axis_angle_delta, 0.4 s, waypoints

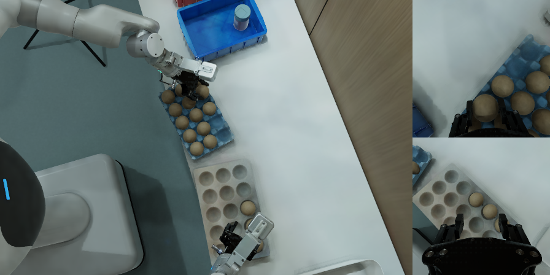R 559 -215 198, 44 37 -82, 63 -77 -1, 49. L 576 216 78, 49 -31 -82, -56 -83 -2, 39. Camera 470 -191 1230, 7 22 -97, 96 -29 0

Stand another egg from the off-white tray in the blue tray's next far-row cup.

right position: 0.0 0.0 0.0; gripper: 5.0
left position: -0.1 -0.2 -2.4; rotation: -0.20 0.89 -0.40 0.4; gripper: 3.5
